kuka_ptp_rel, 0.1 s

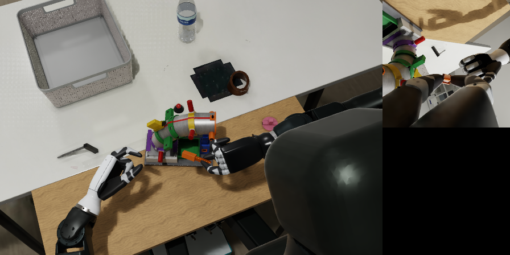R joints -75 -53 86 -31 -85 1 -6, 350 9 217, 41 71 -58, -65 67 36, 7, tips -22 61 215, -15 87 208, -21 60 145, -42 70 137, -64 81 133. L joints -18 35 -8 -5 -45 6 -33, 393 146 244, -13 -83 54, 96 -24 -16, 20, tips 24 97 184, 18 139 182, 26 99 132, 45 106 120, 66 117 112. Camera -4 184 1107, 44 -18 -88, -38 -93 0

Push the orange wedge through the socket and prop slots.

R: PTP_REL {A1 -0.33, A2 -0.64, A3 -0.11, A4 0.57, A5 -2.77, A6 -0.13, A7 -1.99}
R: GRIP(0.0)
L: PTP_REL {A1 -2.74, A2 -0.74, A3 -1.97, A4 2.30, A5 -0.03, A6 0.60, A7 -2.29}
L: GRIP(28.5)
